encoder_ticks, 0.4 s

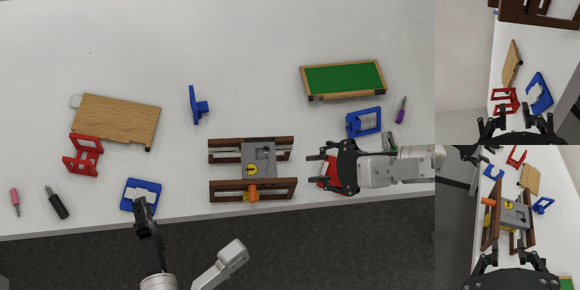R joints 63 44 -91 -62 35 -28 40, 521 -114 127, 24 83 -50, 90 0 43, 28. L joints -4 24 44 -88 39 43 17, 505 176 65, 96 12 -26, -23 -21 -95, 24. Camera 193 89 1060, 38 -5 -92, -12 -99 0
2761,2543,1017,1338,2443,1731,2499,28,2000,2320,2554,1048,2490,2535,2241,24

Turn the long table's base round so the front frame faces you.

2761,2543,1017,1338,2443,1731,2499,28,2050,2245,2481,1100,2396,2365,2371,22
